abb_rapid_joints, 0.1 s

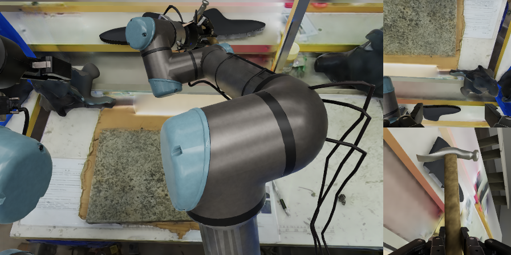R joints 109 -57 89 -154 -139 -217, 727 -58 224, 57 -61 -56, 35 -43 83, 25. L joints 72 -127 111 -104 -82 -17, 375 285 443, 51 -2 -86, 0 100 -2, 87. Camera 10 8 859, 52 -1 -85, -1 -100 0
T_ROB_R: MoveAbsJ [108.6,-56.8,88.8,-153.9,-138.9,-217.2], vmax, fine, tool0;
T_ROB_R: g_MoveTo 24.9;
T_ROB_L: MoveAbsJ [71.7,-127.0,110.8,-103.7,-81.9,-16.7], vmax, fine, tool0;
T_ROB_L: g_MoveTo 87.4;

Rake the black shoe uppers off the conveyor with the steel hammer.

T_ROB_R: MoveAbsJ [108.1,-44.3,70.0,-158.9,-132.1,-231.2], vmax, fine, tool0;
T_ROB_R: g_MoveTo 0.2;
